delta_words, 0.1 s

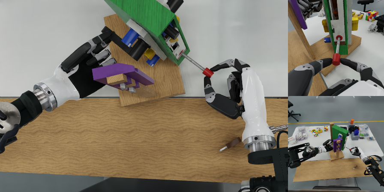R -22 723 105, -83 30 48, 53 13 84, 14, tips -4 119 202, -4 154 207, -13 120 143, -34 125 144, -52 130 146. L -197 634 173, 72 -20 66, 4 97 26, 17, tips 11 117 205, 12 155 209, 20 119 144, 41 125 145, 59 131 146. Camera 859, -21 97 8, 98 21 0

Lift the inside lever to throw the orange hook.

R left 3 away 2 tipaway 0 close 14t500499500i500500500 L right 0 close 17t500499500i500500500m500500500
